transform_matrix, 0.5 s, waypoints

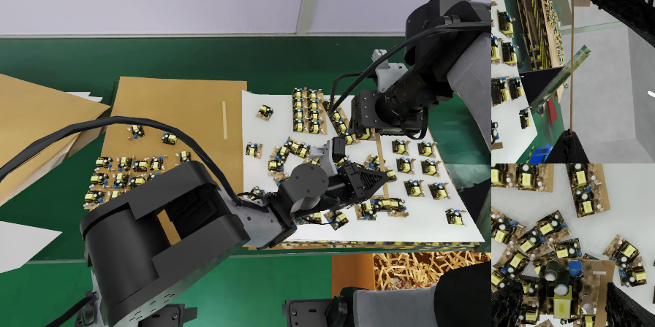R 332 -271 143, 28 -3 -96, -8 -100 1, 59. L 240 -288 110, 25 -97 4, -16 0 99, 2. Camera 45 -18 523, 49 -2 -87, -3 -100 1
right matrix: 0.956 -0.080 0.283 0.332 -0.074 -0.997 -0.034 -0.271 0.285 0.012 -0.959 0.143; gripper: 0.059
left matrix: 0.955 -0.161 0.250 0.240 0.253 -0.002 -0.967 -0.288 0.156 0.987 0.039 0.110; gripper: 0.002

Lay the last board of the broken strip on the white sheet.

right matrix: 0.955 -0.080 0.287 0.332 -0.074 -0.997 -0.032 -0.270 0.289 0.009 -0.957 0.144; gripper: 0.016
left matrix: 0.954 -0.161 0.251 0.240 0.254 -0.002 -0.967 -0.288 0.156 0.987 0.039 0.110; gripper: 0.000
